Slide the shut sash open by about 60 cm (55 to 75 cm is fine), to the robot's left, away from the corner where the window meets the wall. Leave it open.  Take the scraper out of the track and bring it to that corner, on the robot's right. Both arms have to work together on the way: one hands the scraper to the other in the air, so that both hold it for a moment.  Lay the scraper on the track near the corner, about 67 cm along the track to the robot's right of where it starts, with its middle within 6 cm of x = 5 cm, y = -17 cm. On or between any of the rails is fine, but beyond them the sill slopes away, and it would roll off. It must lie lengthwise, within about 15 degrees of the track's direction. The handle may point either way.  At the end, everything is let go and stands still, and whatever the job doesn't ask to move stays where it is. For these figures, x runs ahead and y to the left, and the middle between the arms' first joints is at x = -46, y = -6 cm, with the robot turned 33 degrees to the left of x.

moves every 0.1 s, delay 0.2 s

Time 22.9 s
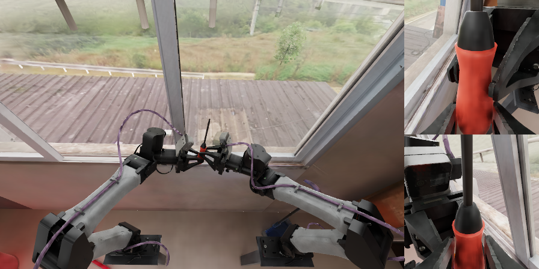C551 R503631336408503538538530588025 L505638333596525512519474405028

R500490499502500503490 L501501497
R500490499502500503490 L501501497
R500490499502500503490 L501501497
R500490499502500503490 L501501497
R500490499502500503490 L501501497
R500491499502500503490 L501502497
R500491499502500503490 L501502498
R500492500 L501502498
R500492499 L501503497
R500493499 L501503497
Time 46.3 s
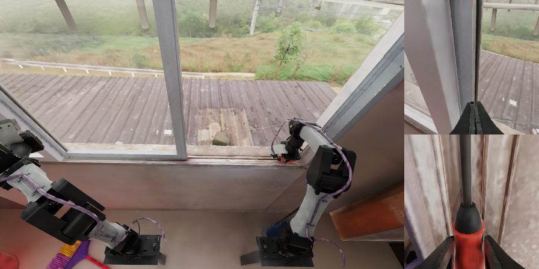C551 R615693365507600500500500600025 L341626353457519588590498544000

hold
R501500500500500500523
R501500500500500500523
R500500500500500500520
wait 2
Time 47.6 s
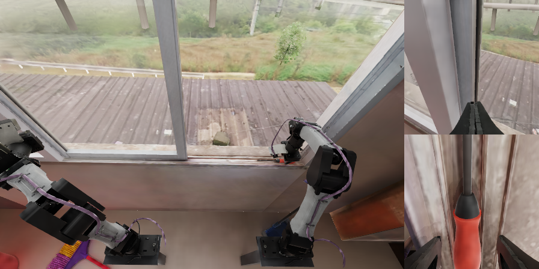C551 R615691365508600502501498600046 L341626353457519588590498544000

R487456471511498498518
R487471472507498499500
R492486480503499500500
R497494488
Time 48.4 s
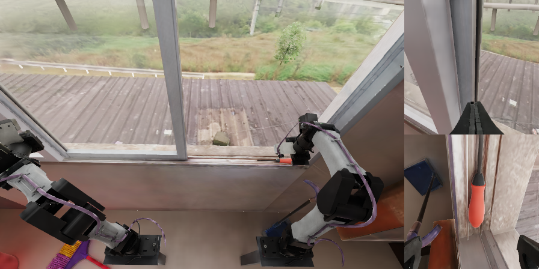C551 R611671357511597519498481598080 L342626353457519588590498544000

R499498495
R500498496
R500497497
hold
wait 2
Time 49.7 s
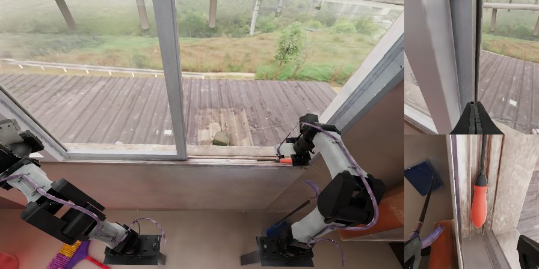C551 R611670355511597520498480598080 L342626353457519588590498544000

hold
hold
hold
hold
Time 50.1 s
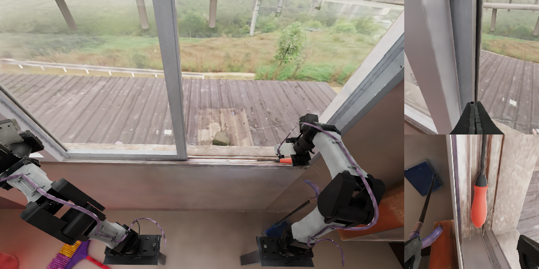C551 R611670355511597520498480598080 L342626353457519588590498544000

done
